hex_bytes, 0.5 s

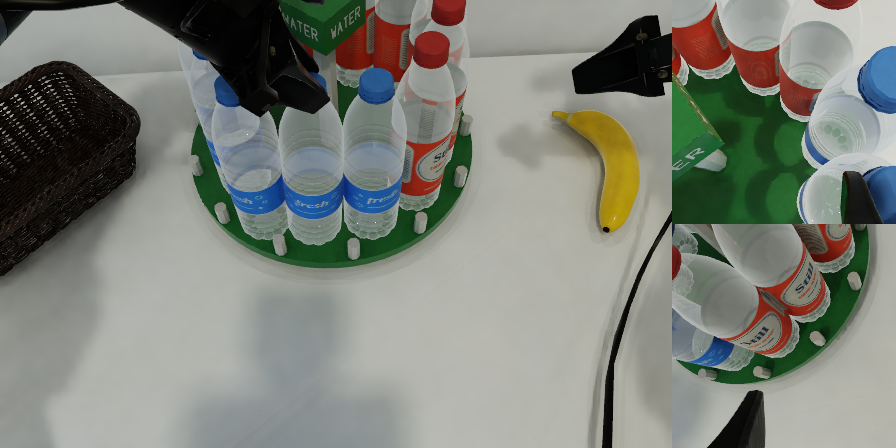R 231 336 359, -53 73 43, 83 34 44, 100. L -37 329 351, 59 80 13, 24 -2 -97, 30. Camera 587, -3 84 54, 100 4 0

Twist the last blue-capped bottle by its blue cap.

8008008008008008000006D88228DE79D79987387F
